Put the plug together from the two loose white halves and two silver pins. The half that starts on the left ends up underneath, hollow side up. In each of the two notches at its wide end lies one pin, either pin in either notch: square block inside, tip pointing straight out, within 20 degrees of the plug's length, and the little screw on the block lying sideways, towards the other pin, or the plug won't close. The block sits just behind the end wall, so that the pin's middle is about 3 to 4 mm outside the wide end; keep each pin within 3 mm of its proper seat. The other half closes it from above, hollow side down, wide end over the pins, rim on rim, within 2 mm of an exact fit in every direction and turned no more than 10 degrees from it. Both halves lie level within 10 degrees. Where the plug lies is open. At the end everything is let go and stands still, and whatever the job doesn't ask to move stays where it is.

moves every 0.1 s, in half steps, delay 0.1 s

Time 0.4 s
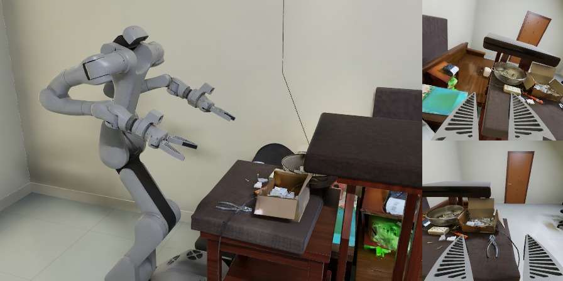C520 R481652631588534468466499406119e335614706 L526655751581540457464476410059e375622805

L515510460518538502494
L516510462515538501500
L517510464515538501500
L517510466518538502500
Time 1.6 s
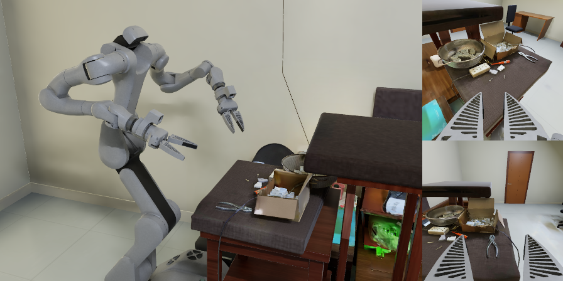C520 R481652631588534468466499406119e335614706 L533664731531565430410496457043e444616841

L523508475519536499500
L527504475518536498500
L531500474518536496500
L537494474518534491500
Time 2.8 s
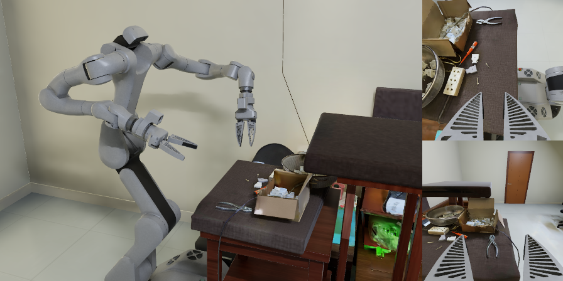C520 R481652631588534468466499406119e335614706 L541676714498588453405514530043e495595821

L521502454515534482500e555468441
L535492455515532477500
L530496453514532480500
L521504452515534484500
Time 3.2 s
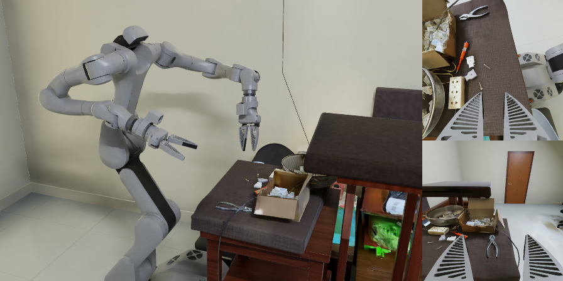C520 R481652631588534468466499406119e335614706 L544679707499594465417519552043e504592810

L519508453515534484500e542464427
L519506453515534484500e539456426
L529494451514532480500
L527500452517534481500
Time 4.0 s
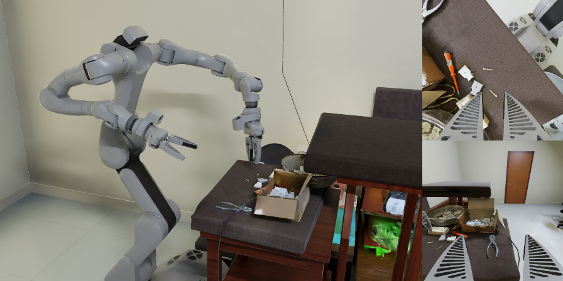C520 R481652631588534468466499406119e335614706 L549687692508599488454515587043e516583781

L522504449515534482500
L516510456515530484500
L510510464514526486500e493464424
L508506469511522490500e490458433
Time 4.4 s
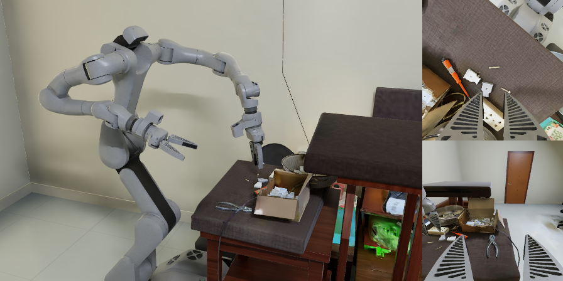C520 R481652631588534468466499406119e335614706 L553690685517598496475508596043e516579767

L512488474504512492500
L507494478502510495500
L503504486505510496500e491476463
L505504485507512495500e489468457
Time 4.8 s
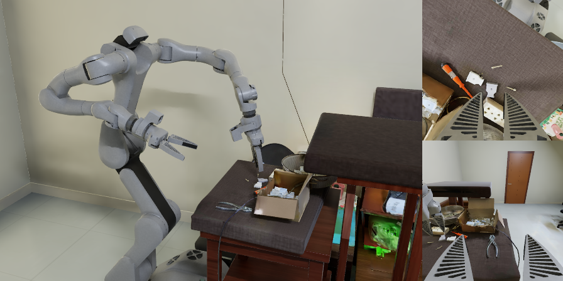C520 R481652631588534468466499406119e335614706 L554691681521598499484505599043e515574758

L510492479504510494500
L506496481502510495500
L503502486503508497500
L507502489504508494500e485476465
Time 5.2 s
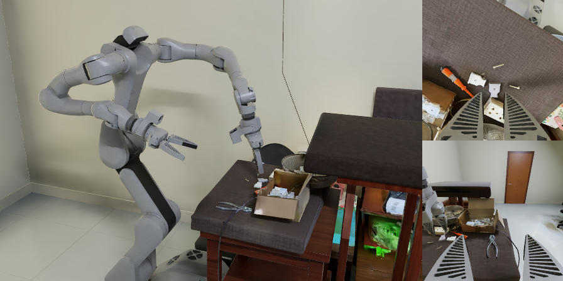C520 R481652631588534468466499406119e335614706 L555692679524597500491502600043e513570752

L505502492503506497500e487476471
L506488487
L502494495
hold
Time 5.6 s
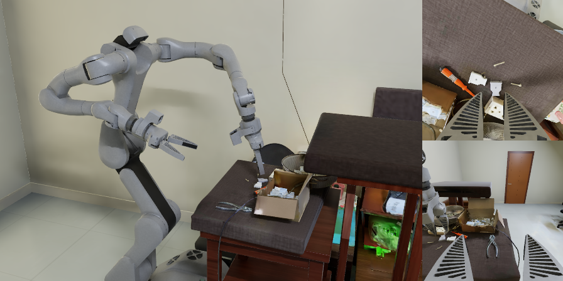C520 R481652631588534468466499406119e335614706 L556692678526597502494500600043e511568748

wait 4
L500504500500500500495
L501508502500500500495
L501512504
L499514504e493490488
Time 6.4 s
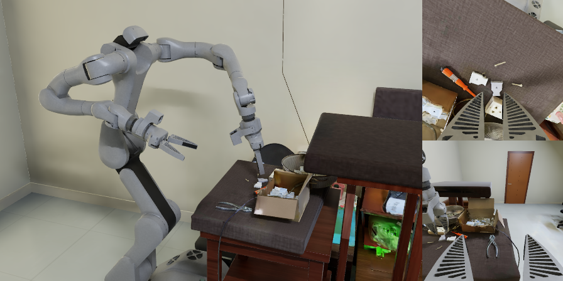C520 R481652631588534468466499406119e335614706 L556692678526597501494501600038e511568747

L499514504e492486484
L506502498
L506504500
L505510502
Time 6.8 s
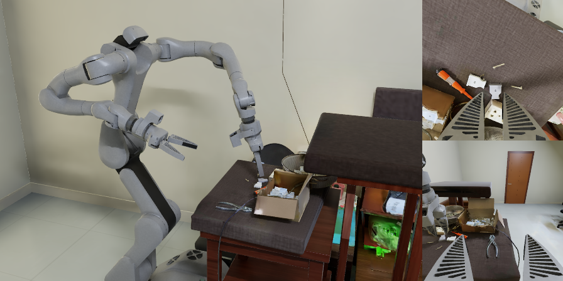C520 R481652631588534468466499406119e335614706 L555695678525597501495500600038e510567746

L503512503
L501514504e494496489
L502514506e493494488
L506506500
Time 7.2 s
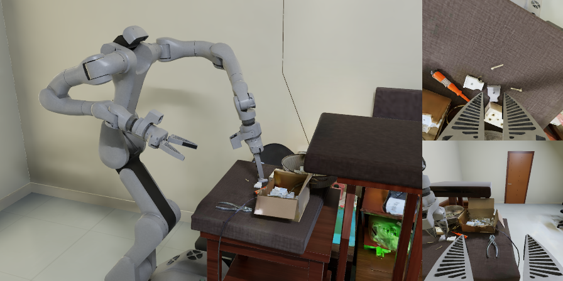C520 R481652631588534468466499406119e335614706 L556698679525597501494500600038e510567745

L504508501
L503512503
L501514504
L501514504
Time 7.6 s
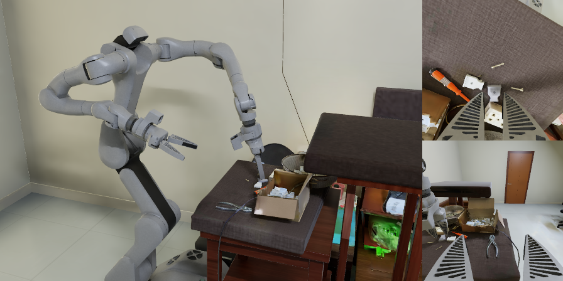C520 R481652631588534468466499406119e335614706 L556699679525597501494501600038e509567744

L499514503
L501516502
L501512502e494498489
L501506502e495496491
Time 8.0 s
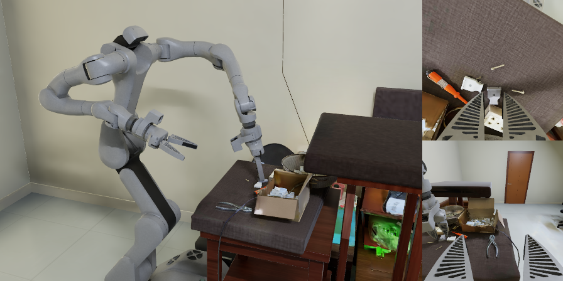C520 R481652631588534468466499406119e335614706 L556701680525597501494500600038e509568743

L502496495
hold
hold
hold
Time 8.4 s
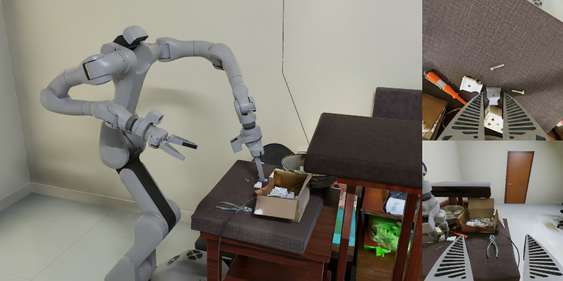C520 R481652631588534468466499406119e335614706 L557702680526597501494500600038e509568742

hold
L498504501
L499508503
L501508502
L501508502
L503506501
L503504501
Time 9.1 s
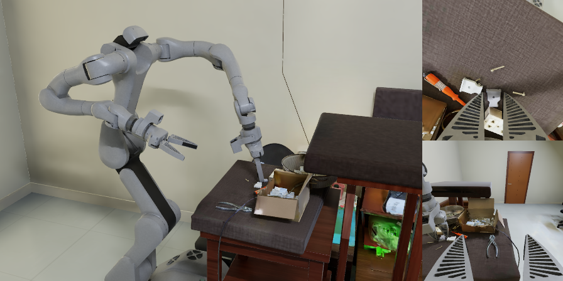C520 R481652631588534468466499406119e335614706 L556702680525597501494500600038e509569742

L504502501
L503502501
L503502501
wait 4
L501500502499500498495
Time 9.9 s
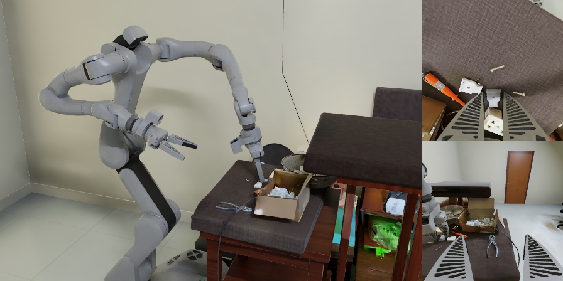C520 R481652631588534468466499406119e335614706 L556703680526597501494500600038e509569742

L501500502499500498495
L500500500500500500495
L504498499500500500495
L500498500500500500495
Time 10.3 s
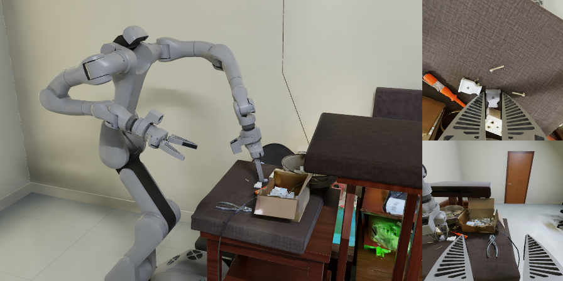C520 R481652631588534468466499406119e335614706 L557703680526597501494500600030e509569742

L497500499500500500495
L498500501500500500495
L500500500500500500495
L500500500500500500495
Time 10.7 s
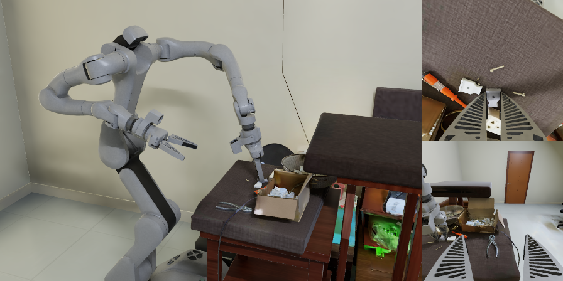C520 R481652631588534468466499406119e335614706 L556703680526597501495500600026e509569742

L500500500500500500508
hold
hold
hold
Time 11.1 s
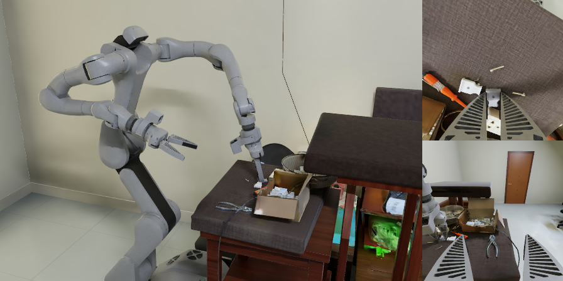C520 R481652631588534468466499406119e335615706 L556703680526597501495500600026e509569742

R512496510501488496460 L500476500
R525492521500478494460 L497452499
R534488524499472492460 L490442495484506504500
R537486525500472489483 L483448495469510507500
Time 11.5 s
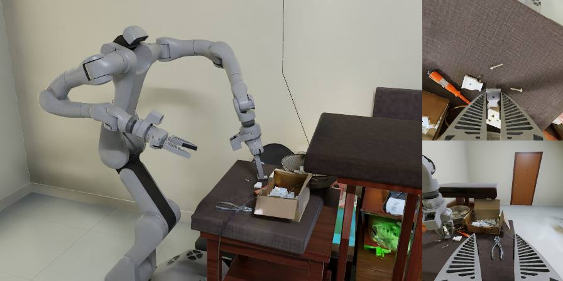C520 R483652633591533475473499404075e335617704 L556699680526596501495500600026e509566743

R534486524500472489491 L484448502465512509500
R534484524498472490500 L484448502465512509500
R534484524498472490500 L479450501463514509500
R536484523498472490500 L479450501463514509500
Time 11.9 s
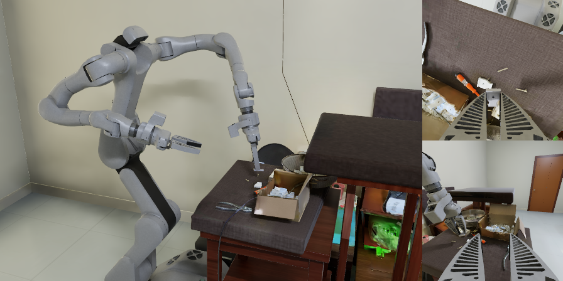C520 R490650639596526496496501400057e338627692 L551688677519595474504526596026e514557766

R535484521498472490500e524544425 L478450504463514509500
R536482523498472490500e528542424 L477452502463514509500
R534484524498472490500 L475452503463512509500
R534482522498472490500 L475452501463512509500e488526583
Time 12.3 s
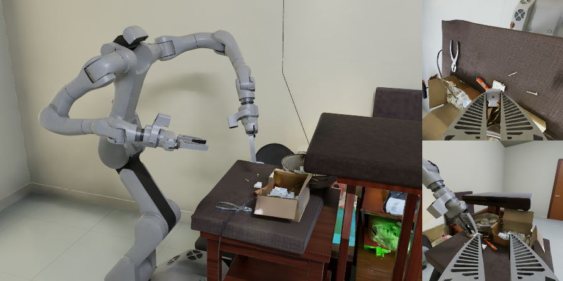C520 R496648644597521515515501401057e343636679 L546678676509585448512551585026e514557785

R535482519498472490500 L475454501464514511500e486530573
R535482521498472490500 L470462505466514512500
R535482521500472489500 L474462505466514511500
R534482524500472489500 L475458503463514509500
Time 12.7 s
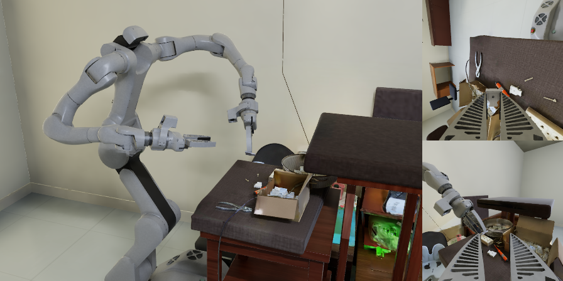C520 R502646649593515534534500406057e351642666 L541668675498569428516572568026e511561798

R534482524498472490500 L474460503464512511500
R534482524498470490500 L474460503466512511500
R534482524500470489500 L474460503466514511500
R535482521500472489500 L473462501466514511500
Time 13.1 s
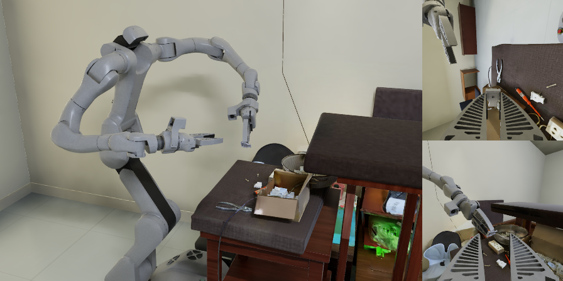C520 R507644654586511550550498414057e361646655 L537659674488550414517586548026e510566802

R535480521500472489500 L471464502466514512500
R535478521498472488500 L470462500466516511500
R535478519498474488500e572494435 L470462498466516511500e508554476
R535478519500474489500e573486433 L470464498464514513500e509560473
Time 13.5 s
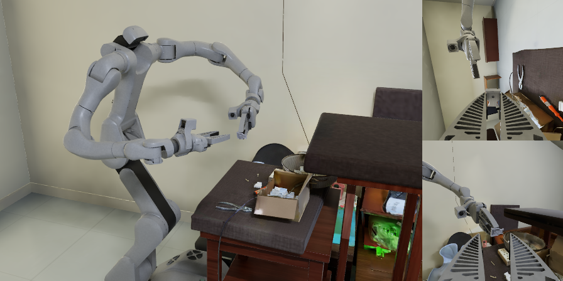C520 R514642660573505568568494427057e378649644 L532647674474522406516597519026e512574799

R533484515498472490500 L467472502467514514500
R535480515498472488500 L468470499466514512500
R537480519499484492500e558484462 L482480496479510508500
R534482522498496494500e518484468 L490502497495504504500e497530497
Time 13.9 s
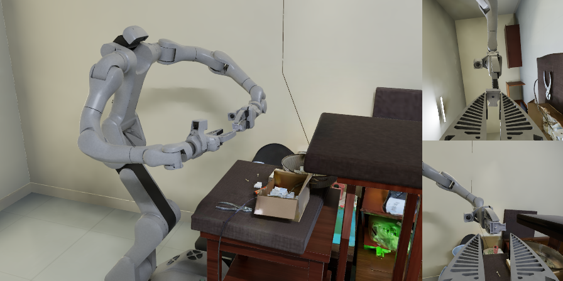C520 R520641665559501580580491441057e392647635 L526639674465498406509599494026e513583793

R522494520 L497502499e493522515
R516494522 L494516507
R511496517 L496514506
R509498514e497488480 L499506503
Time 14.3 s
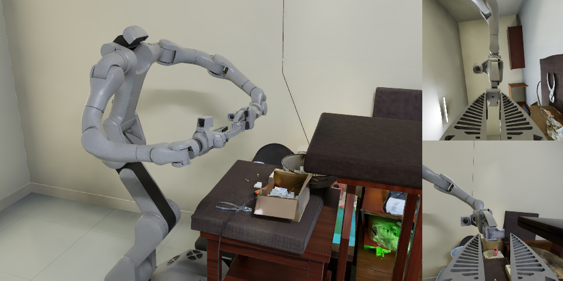C520 R524639668559501581580489441057e395646632 L526639673464496407509599493026e513587793

R509502514e494484477 L504494499
R507498508 Le492518514
R507496508 Le491522516
R508494510 L494518507
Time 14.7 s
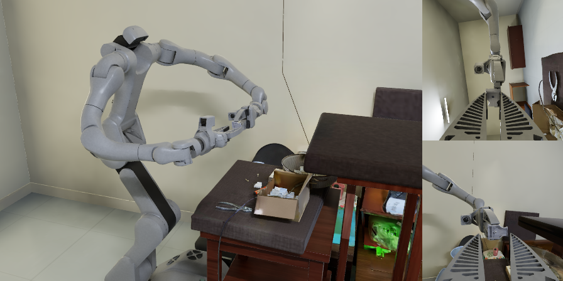C520 R526640671559501581580489442057e394644629 L526638673464496407509599492026e513588794

R509496512 L499506503
R508500510e499490485 L504492499
R505502507e496490484 L504492499
R501496497
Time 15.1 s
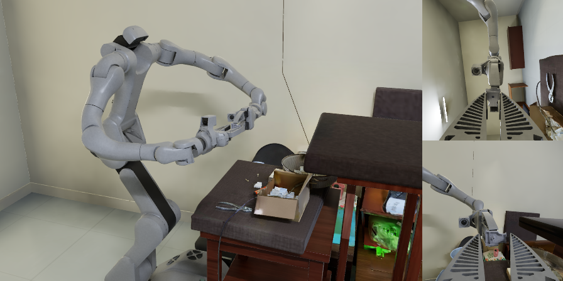C520 R527640673559501581580489442057e395643629 L526639673464496407508599493026e512589795

R501496497 L496502501e496510506
R500496500 Le496510506
R500496500 L496506501
hold
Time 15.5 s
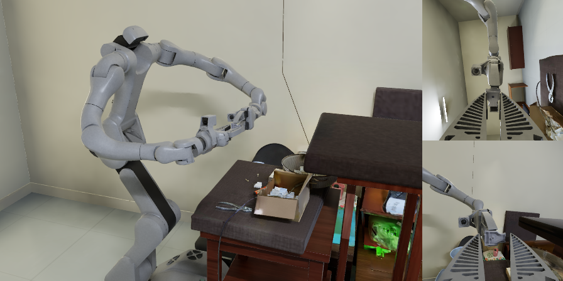C520 R527640673559501581580488442057e394643628 L526639674464496407508599493026e512591795

hold
hold
hold
hold
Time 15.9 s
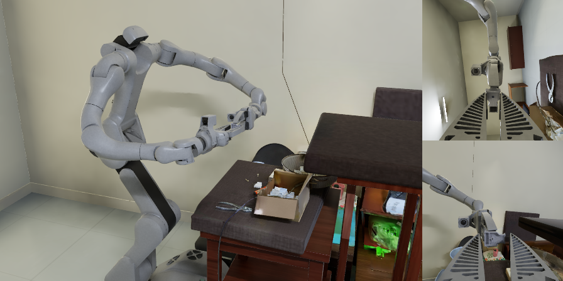C520 R527639673559501581580488442057e394643628 L526639673464496407508599493026e512591795

hold
R500500500500500500495
R500500500500500500495
R500500500500500500495
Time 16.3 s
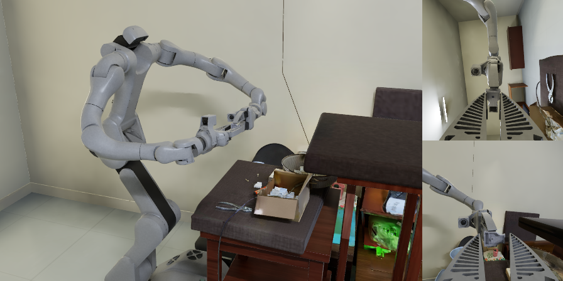C520 R527639673559501581580488442053e394643628 L525639673464496407508599493026e512591796

R500500500500500500495
R500500500500500500495
R500500500500500500495
R500500500500500500495
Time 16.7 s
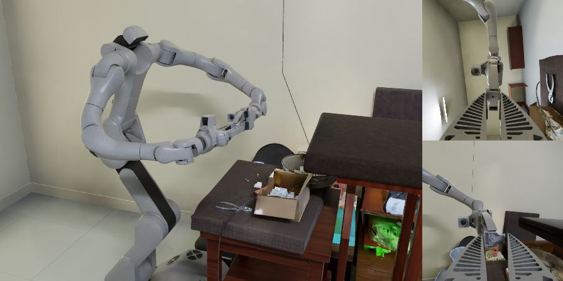C520 R527639673559501581580488442046e394643628 L525639673464496407508599493026e512591796

R500500500500500500495
R500500500500500500495
R500500500500500500495
R500500500500500500495
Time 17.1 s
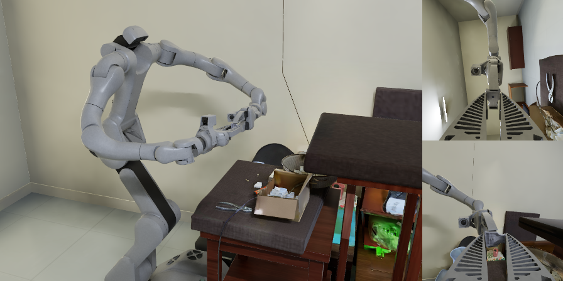C520 R527639673559501581580488442040e394643628 L526639673464496407508599493026e512591796

R502500499500500500495
R502500499500500500508
hold
hold
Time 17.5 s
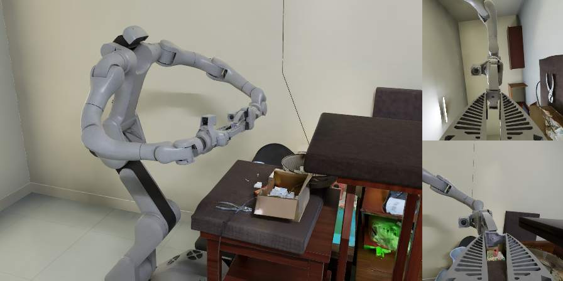C520 R527639673559501581580488442040e395643628 L526639673464496407508599493026e512591796

hold
hold
L500500500500500500519
L500500500500500500519
L500500500500500500513
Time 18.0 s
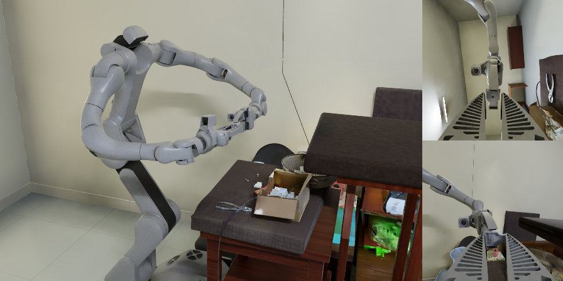C520 R527639673559501581580488442040e395643628 L526639673464496407508599493037e512591796

hold
hold
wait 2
L507500519
L513500536
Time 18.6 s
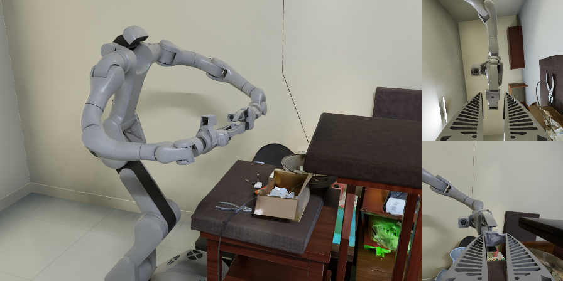C520 R527639673559501581580488442040e395643628 L525639674464496407508599493045e511591796

L524504542503496501500
L526506542505492502500
R498510501490490497500 L525514533514484508500e476502558
R497520499478480493500e548476469 L524518525523478515500e467498574
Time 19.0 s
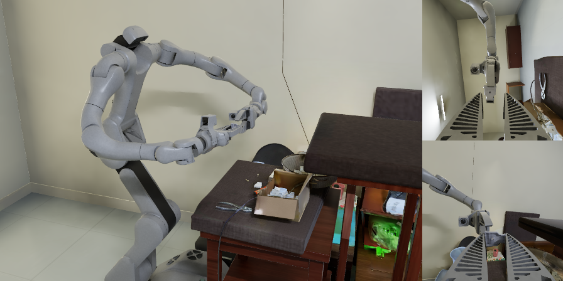C520 R527640673558501582581488443040e396642627 L529641681467499406507600497045e510590800

R502518495472476487500e565468461 L515532529527476520500
R506514487469476486500 L517532528526476518500
R507512489469476486500 L522528526527476516500
R506512493471476485500 L523524523526474514500
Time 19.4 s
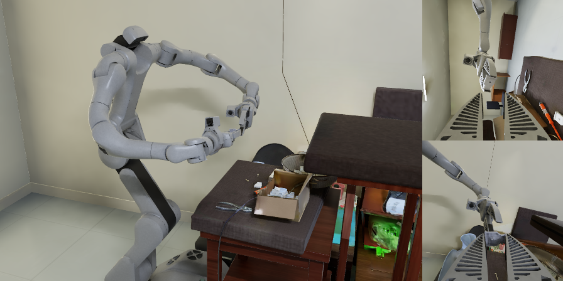C520 R526646673544514589588474461040e407638622 L532647685481514403493599515045e504587813

R505512496471476485500e567458473 L527518522524474514500
R505512496472474487500e560436455 L528520524524474514500
R508504482471476485500 L530520523526474514500
R513498476470478483500 L529518521526474514500
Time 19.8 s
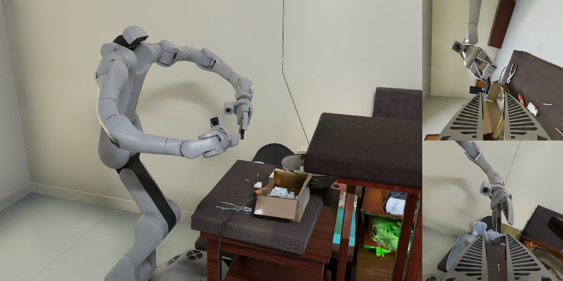C520 R525652675528528592591463484040e419630617 L536653689495531405479593531045e497582822

R513500483470476483500 L527518520524474514500
R513500484470476483500 L527520520524474514500
R517494483470476481500 L525520523525474516500
R516498490472474482500 L525520521525474516500
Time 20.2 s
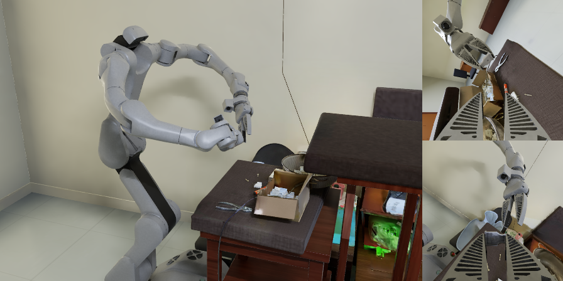C520 R524657673515545588589455508040e431617612 L540659694507548413463582543045e492577828

R514502493472474482500 L525520521525474516500
R519502493472474482500 L525520521525474516500
R513512495471474485500 L524520519526474514500
R511514496471474485500 L523520517526476514500
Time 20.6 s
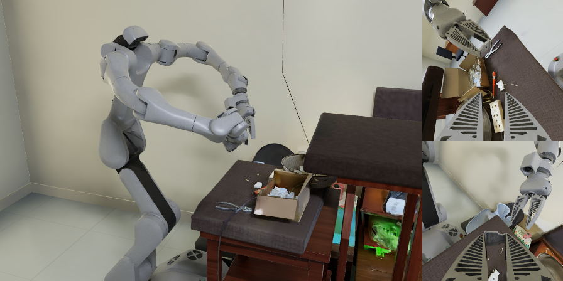C520 R525661672505560580581451532040e442607613 L544665698514565425446568549045e491574828

R509520497472474487500 L521520516525476516500
R507530495472474487500 L521520516525476516500
R511534496472472487500 L518520515525476516500
R510540498472472489500e547474536 L517520513525476516500
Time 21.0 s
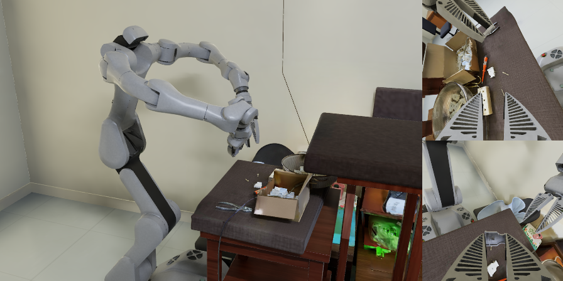C520 R527667670497575566569453555040e451601617 L548671703517580442430552550045e496573824

R509544497471474489500e542474534 L518520515525474516500e542508451
R516536496472474487500 L521520516525474516500e543510444
R514540497474474486500 L509534518526476518500
R514544497474472488500 L510530516526476518500
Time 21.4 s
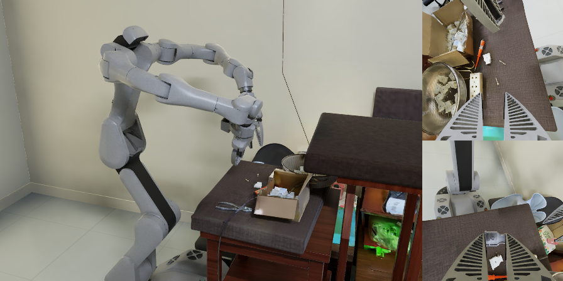C520 R528677668493587549554462575040e459597624 L552675707517590461417535544045e504573814

R515542499474472488500e529482534 L516524513525476516500
R513546502472474489500e525480527 L516522515525474516500
R514542497472474489500 L516520515527474516500
R516544498474476488500 L516520513525476516500
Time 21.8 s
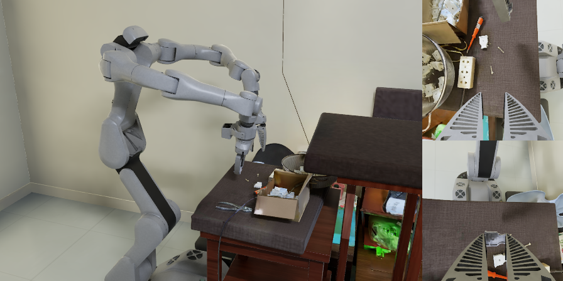C520 R530687666492595529536475590040e464595630 L555682712510598481407517534045e512573798

R516542503477476489500 L518516508523478515500
R512536504480480492500 L518514508519480512500e514476410
R508530505485484493500 L515508505516484509500e506472419
R505520507492492495500 L514496497508492504500
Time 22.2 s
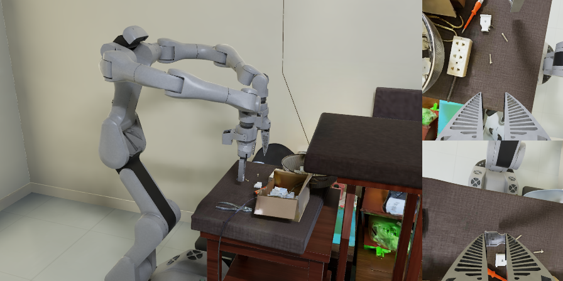C520 R533695665496599512521489597040e466595634 L557687715501600498402502522045e516571782

R503518503492494496500 L506492493
R505518496490494497500 L497496497
R503518501492492496500 L497498499e498480490
R503518501493492498500 L497498499e498476488
